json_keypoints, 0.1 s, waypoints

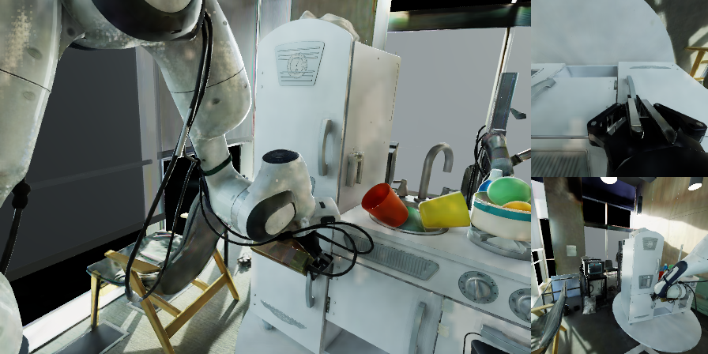R 605 -130 -151, 42 -9 -91, 21 98 0, 13. Camera -49 -356 265, 85 47 -25, 49 -87 4
{"arm": {"points": [555.4, -119.8, -42.7, 601.7, -146.4, -151.4, 608.7, -114.0, -151.3]}}

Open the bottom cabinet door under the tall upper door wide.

{"arm": {"points": [549.4, -120.2, -41.5, 596.8, -140.2, -150.4, 601.0, -120.6, -150.3]}}
